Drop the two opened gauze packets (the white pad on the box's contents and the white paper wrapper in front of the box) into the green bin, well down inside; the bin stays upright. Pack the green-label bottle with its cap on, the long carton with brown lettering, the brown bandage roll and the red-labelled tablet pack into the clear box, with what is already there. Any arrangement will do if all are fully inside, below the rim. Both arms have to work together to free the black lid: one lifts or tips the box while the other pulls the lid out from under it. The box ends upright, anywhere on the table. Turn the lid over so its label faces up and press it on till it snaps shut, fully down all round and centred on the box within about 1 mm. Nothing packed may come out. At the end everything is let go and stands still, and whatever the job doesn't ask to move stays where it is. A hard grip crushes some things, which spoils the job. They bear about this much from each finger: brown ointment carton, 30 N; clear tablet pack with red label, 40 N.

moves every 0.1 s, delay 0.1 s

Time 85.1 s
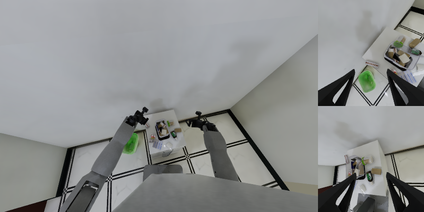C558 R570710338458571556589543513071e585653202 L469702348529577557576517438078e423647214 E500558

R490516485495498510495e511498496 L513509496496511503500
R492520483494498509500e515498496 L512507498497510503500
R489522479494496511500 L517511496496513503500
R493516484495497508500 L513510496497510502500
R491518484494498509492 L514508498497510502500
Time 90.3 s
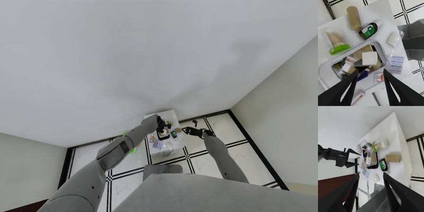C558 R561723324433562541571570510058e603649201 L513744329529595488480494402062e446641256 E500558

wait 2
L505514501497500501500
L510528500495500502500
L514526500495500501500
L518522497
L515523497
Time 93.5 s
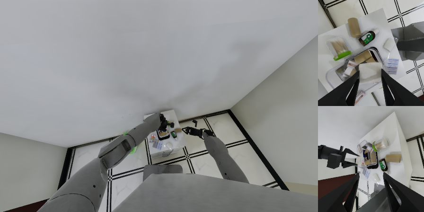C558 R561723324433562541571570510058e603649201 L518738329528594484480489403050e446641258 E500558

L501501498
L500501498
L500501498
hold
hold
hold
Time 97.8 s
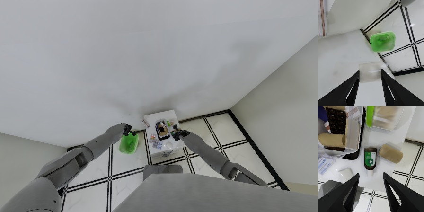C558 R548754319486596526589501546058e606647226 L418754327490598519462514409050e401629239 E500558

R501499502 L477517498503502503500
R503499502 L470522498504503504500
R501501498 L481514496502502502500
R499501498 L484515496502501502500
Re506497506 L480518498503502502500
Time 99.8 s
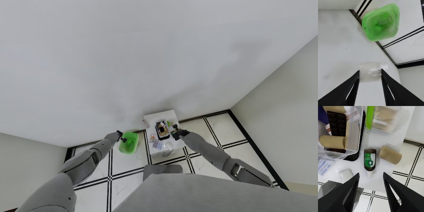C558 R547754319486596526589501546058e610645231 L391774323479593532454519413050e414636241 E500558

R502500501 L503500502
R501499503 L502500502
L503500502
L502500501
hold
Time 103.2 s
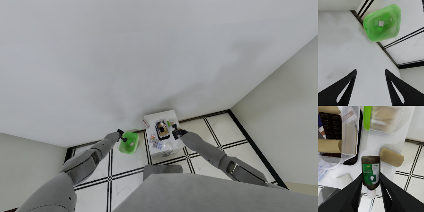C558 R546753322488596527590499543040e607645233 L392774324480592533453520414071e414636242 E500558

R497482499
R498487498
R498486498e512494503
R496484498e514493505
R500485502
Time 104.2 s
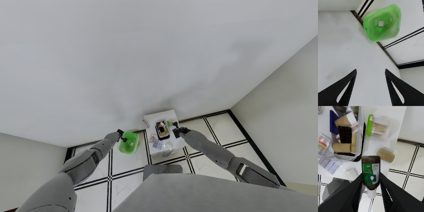C558 R546742320488596526591500542040e615642232 L392774324480592533453520414071e414636242 E500558

R500491503
R500492506
R498496504
R496498501
R496498500
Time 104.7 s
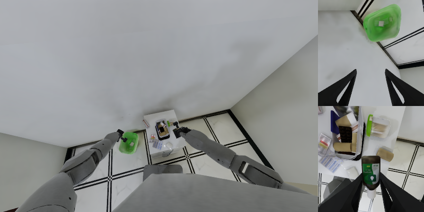C558 R546741321488596526590500543040e618641234 L392774324480592533453520414071e414636242 E500558

R497497500
R498498501
R498499500
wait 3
R487500508500501500500 L509494501499505501500
R474501516500503500500 L518487502498511501500
R467501521500505500500 L520484504499513501500
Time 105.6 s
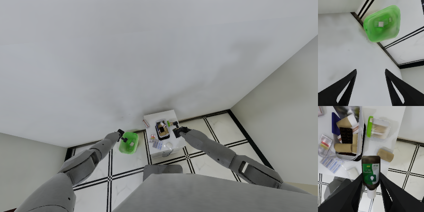C558 R546741323490596526591498541040e614641236 L397772325483593533447519418071e411635241 E500558

R458499521500504501500 L514483503498512502500
R460500520500504501500e467506522 L514483502498512502500
R466501520500504500500e471503523 L516483503498512501500
R468501522501504500500 L519482505498513501500
R469503523501506500500 L520481505498513502500
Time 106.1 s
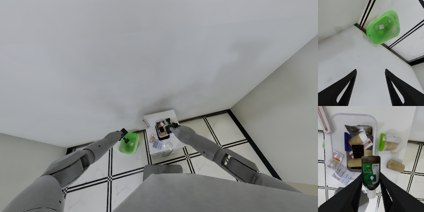C558 R526741332490596527594500534040e598645244 L406764325487594533430515430071e402629239 E500558

R470505520500505500500 L519482504498512501500
R476516512 L522480505498514501496
R482524507 L524478505497517502500
R495519503 L516484505498511501500
R500521501e490497510 L518483506499511501500
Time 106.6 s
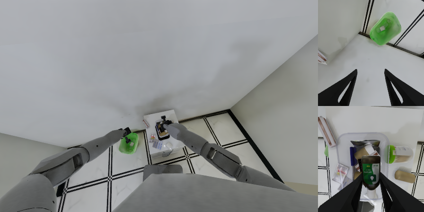C558 R516748338490596528595501530040e585645250 L418756327493595531415511449067e396624240 E500558

R503527500e488497511 L523481503498515502500
R505521502 L517486501498512501500
R501512503 L520485504498511500500
R495510502 L524484502497515502500
R497508502 L531481501497519502500
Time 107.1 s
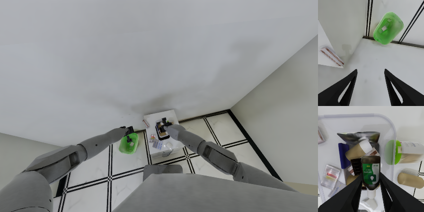C558 R519757338491596528596500529040e581645253 L428749327497596528405506470067e394620243 E500558

R499504499 L534482502498519501500
R500502499500500500514 L534484499498517501500
R501501500500500500510 L535486497498515502500
R501501500500500499506 L528490497498510501500
L529492496498509501500
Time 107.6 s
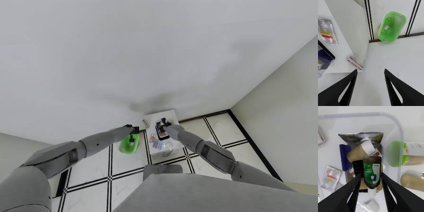C558 R518758338491596528596501529049e579645253 L444742326502597524400503497067e393618247 E500558

L535493493498509501500
L540494491498510500500
L530496494499507499500
R501492500 L527498494499507500500
R501482500 L529499491499508501500
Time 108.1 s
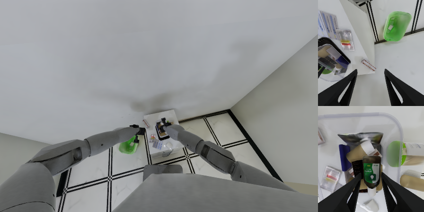C558 R518757338493596528596499529049e580645253 L458740322504598521401502510067e396619250 E500558

R497476500 L535499488499509501500
R500485499 L528499491499506500500
R505485497500499501500 L531499491499506500500
R507478495499497501500 L531500490499508501500
R508472496499497500500 L536501487498510501500
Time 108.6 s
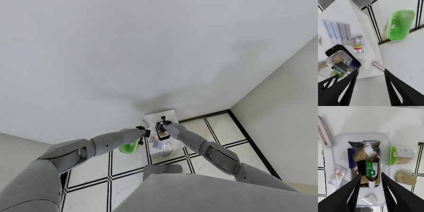C558 R517747338491595528595500532049e586644252 L470740318504598519403500522067e400622252 E500558

R508481500 L526501491498506500500
R507492500500494500500e521491510 L529499492499506499500
R509498498500489500500e525487516 L531500490499508501500
R513495502500486499500 L535500488499509501500
R516493509501493499500 L528500491499506500500
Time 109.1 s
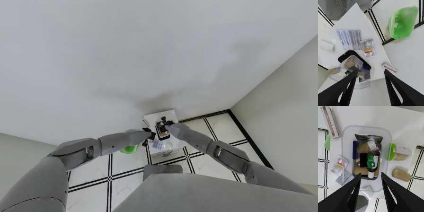C558 R521743335488596525589500545049e596641254 L484741313504599516406499535067e406625254 E500558

R516494508501493499500 L530500491499506500500
R513498501501489499500 L531500489498508501500
R514499498500487499500e522483517 L536501487498509501500
R511499500500492499500e516486515 L528500492499506500500e515510500
R512495505501493499500 L528499492499506500500e516510500
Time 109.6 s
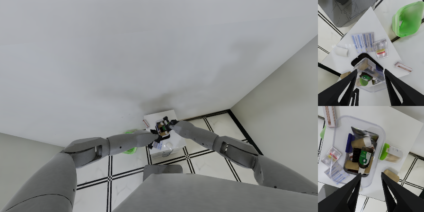C558 R527744334486597522581498559049e604636260 L499741308506599513411500546067e414629257 E500558

R514494509502490499500 L530502487498508500500
R516497503501487499500 L534503484498509501500
R512499501500492499500 L527501490499506500500
R513498502500493499500e512486512 L530499491499506500500
R512499500500489499500e513484514 L531500489499508501500
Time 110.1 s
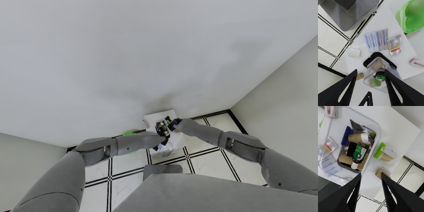C558 R535743337484596522571496570049e610630265 L512741303507599510417500555067e422632259 E500558

R515497502500487499500 L535501487499510501500
R509494508502493500500 L527500491499506500500
R513495507502492499500 L526506493499506500500
R514498500500487499500 L527515491498507501500
R514500496499487499500 L525519493499508501500
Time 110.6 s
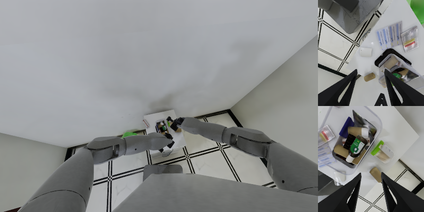C558 R539742336481597518554495584049e615624270 L523744299505600508424499565067e432635261 E500558

R518498502501487499505e511493500 L524524494499505500500
R520498503501485498505e511495498 L516531497e529513491
R517499500500489499500 L507530501e523513487
R518501497500487499500 L502518495
R522501497500482498500 L500506495
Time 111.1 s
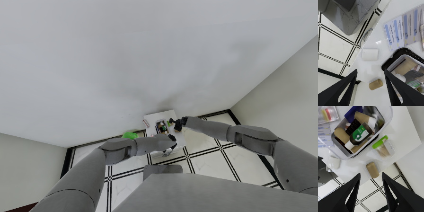C558 R547742335479597513533494594053e619620271 L530756297505600506427499569067e444639260 E500558

R525500502500480497500e509496497
R524498507501481498500e507500494
R519504502501483499500 Le500504494
R518513488498481497500 Le500504493
R512515494499488498500e495510493 L500501498
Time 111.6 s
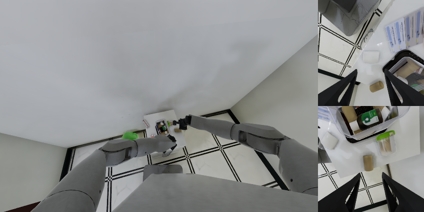C558 R558744335480598506498493600053e622618271 L531755299506600508427499569067e444640258 E500558

R506512503500496500500e492516488 L499502496
R500512504 L499501498
R499517489
R499514490
R500510496e493511492
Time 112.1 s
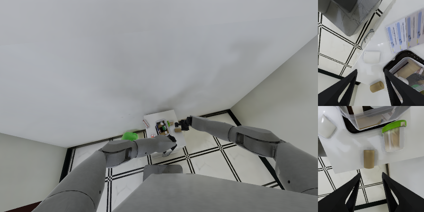C558 R561749336480598506494493600053e620622269 L530756296506600506428500569067e444640258 E500558

R501508498500499500500e493511492
R500509498
R500511492
R499507495
R498503497
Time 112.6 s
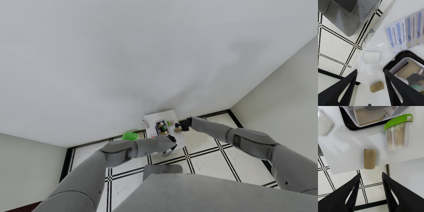C558 R562752337480598506494492599053e618625267 L530756296506600507428499569067e444640257 E500558

R498501498
R498501498
R498501499
R499501499
R499500499
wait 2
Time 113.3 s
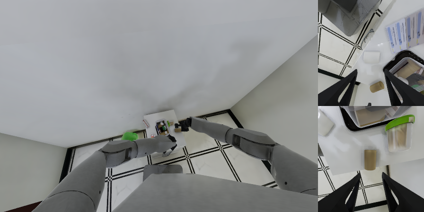C558 R562752337480598506493492599053e617625267 L530756297506600507428499569067e444640257 E500558

L499504500
L499507500
L499508500
L500508500500501500500
L504507499
L504506499
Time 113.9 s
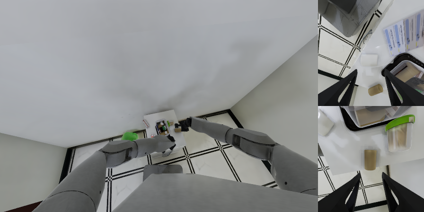C558 R562752337480598506493492599053e617625267 L528760296505600505428500570067e445641257 E500558

L503506501
L502507501501501499500e505504494
L502507500e505505493
L503508496
L504507498
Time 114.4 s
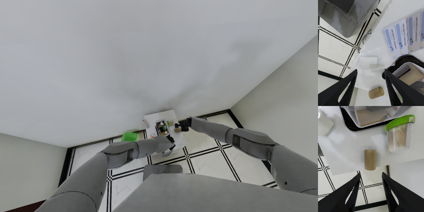C558 R562752336480598506493492599053e617625267 L527763296505600506429500570067e447642256 E500558

L505507501
L505507501
L504507500
L504507501
L504507501
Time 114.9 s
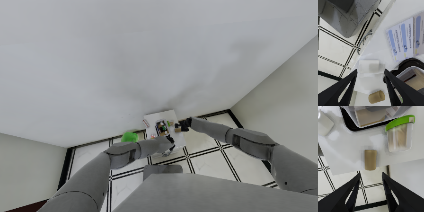C558 R562752336480598506493492599053e617625267 L528766297506600506429500570067e450643255 E500558

L505507501e509505493
L505506500e509505492
L504507495
L504506496
L503505499
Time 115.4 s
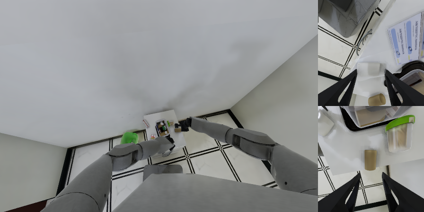C558 R562752336480598506493492599053e617625267 L528770297506600506429500570067e453644253 E500558

L504505500
L504505500
L504505500
L505505499
L500500500
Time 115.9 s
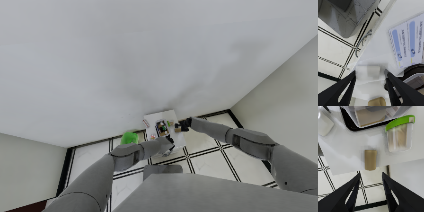C558 R562752336480598506493492599053e617625267 L528771297505600506429499570067e455644253 E500558

L500500500500500500500
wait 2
L501500499
L500499499
L501499499500500500495
L500500499500500500495
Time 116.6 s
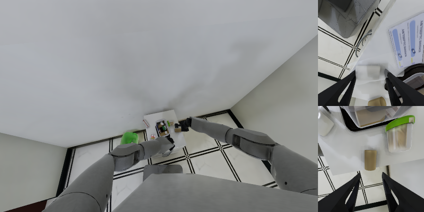C558 R562752336480598506493492599053e617625267 L528771297505600506429500570066e455644253 E500558

L501500500500500500492
L501500500500500500492
L501500500500500500492
L500500500500500500492
L500500500500500500492
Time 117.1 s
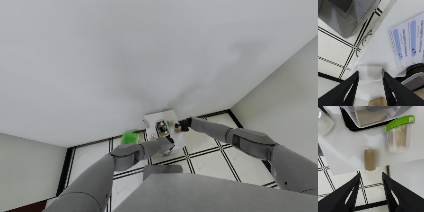C558 R562752336480598506493492599053e617625267 L528771297505600506429500570051e455644253 E500558

L500500500500500500492
L501500501500500500492
L500500500500500500495
L500500500500500500495
L499500500500500500506
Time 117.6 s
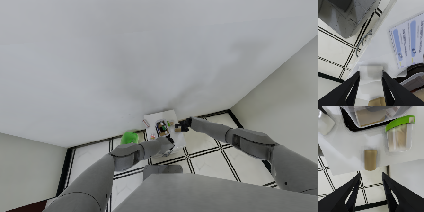C558 R562752336480598506493492599053e617625267 L528771297505600506429500570050e454644253 E500558

hold
L499484499
L498469498
L497462497
L494463503
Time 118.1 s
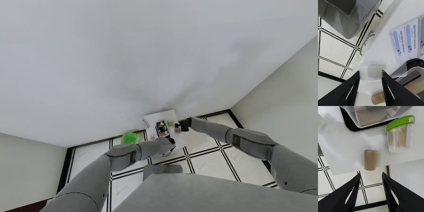C558 R562752336480598506493492599053e617625267 L530762295505600505430500571050e448643253 E500558

L494463502
L496461502
L499459501e475487513
L498459500e476484518
L498473506
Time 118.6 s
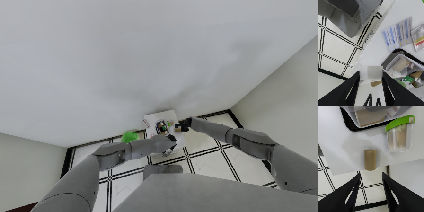C558 R562752336480598506493492599053e617625267 L528743293505600504430501571050e437640255 E500558

L497489510
L496500504
L499501500
hold
hold
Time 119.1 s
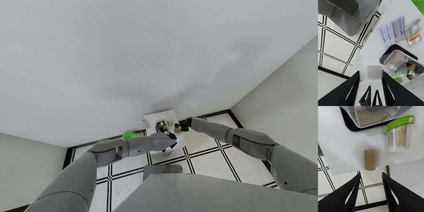C558 R562752336480598506493492599053e616626267 L528739297506600506429500570050e432637258 E500558

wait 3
R498508500500501500500 L485500506501495500500
R495515500500502500500 L471500511502491499500
R493521499499503500500 L460502513502489499500e471489501
R491514498 L471502510501493500500e480488508
R492512499500502500500 L473498515502493500500
R494512502 L475496517503490499500
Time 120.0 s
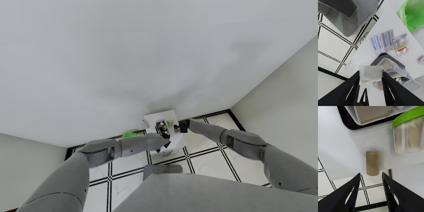C558 R559760334480598505495494600053e610629266 L513741300504600508421498561050e423634257 E500558

R497516503500503500500 L470496515502488498500
R498510503 L474501508501493500500e483492500
R495510501 L471502507501493500500e482491500
R494511501 L470500511502491499500
R496513502 L468496518503488498500
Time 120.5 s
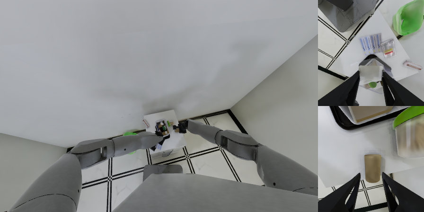C558 R559765336481598506498493600053e604632266 L502740305505599512413498549050e416631255 E500558

R496508501 L475499511501492499500
R498505500 L474500509501493500500
R499504501 L471500510502491499500
R500505502 L467500511502489498500
R501504502 L475501507501492499500
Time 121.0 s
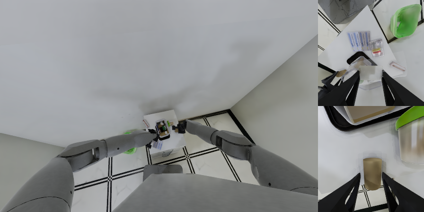C558 R558768336481598506498494600053e599633267 L488740311504599516406499535050e409628252 E500558

R499502501501500500475 L473500510501492500500
R498500501501500500475 L472499512502490499500
R500500500500500500485 L468498514502489498500
R499500500500500500495 L475500508501493499500
R500500501500500500495 L473502508501493500500
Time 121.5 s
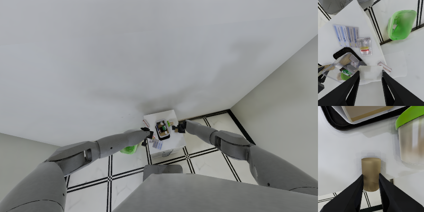C558 R557768336481598507498493600034e598634267 L474739316502598519402498521050e402625249 E500558

R501500501500500500495 L472501511502490499500
R501500501500500500505 L468500513502488498500
L476500508501493499500
L472503507501493500500
L470503510502490499500
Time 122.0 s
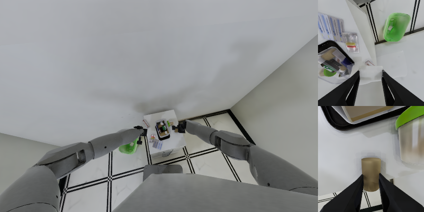C558 R557768336481598507498493600034e598634267 L460740320500598522400498508050e398623246 E500558

L466504511503488498500
L476503507502492499500
R501492499 L473505505501492500500
R503483499 L471507506502490499500
R503478498 L467508508503488498500
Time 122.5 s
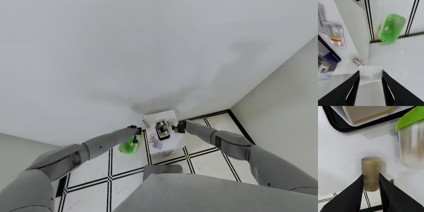C558 R555766335479598506497493600034e601633266 L448742324499597525400501491050e395622243 E500558

R510486502e520495495 L477506504501492499500
R510479503e524493495 L475508502501491500500
R504470500 L474510503502488499500
R497465496 L474511504503487498500
R502464500 L473513501502488498500
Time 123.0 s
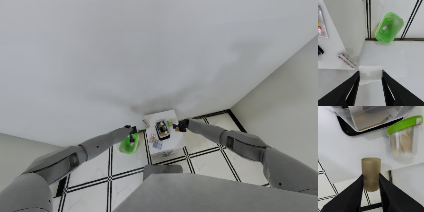C558 R556754334480598506497493600034e614628265 L433746327495596528404503473050e394622241 E500558

R504462503 L475514500502488498500
R504459504 L474514500502488499500
R502471503 L484509500502492499500
R501487502 L485512499502490498500
R502498501 L480517500503487498500
